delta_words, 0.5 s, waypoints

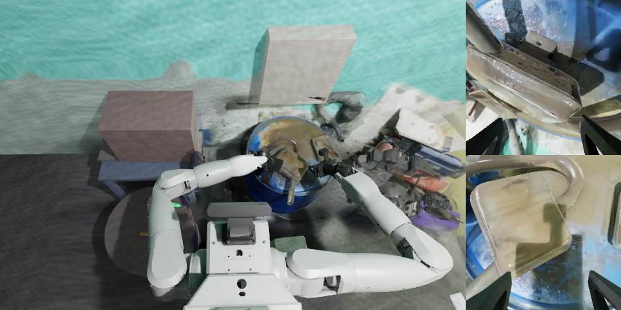R 469 1213 633, -32 76 57, 90 6 42, 68. L 261 1249 648, 47 84 27, -84 34 42, 67. Camera 1438, 2 87 50, 100 -2 0

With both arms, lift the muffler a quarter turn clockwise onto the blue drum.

R left 25 away 132 tipaway 4 ccw 29 tipright 18 open 1 L right 49 down 14 near 146 tipnear 9 ccw 13 tipright 2 open 2
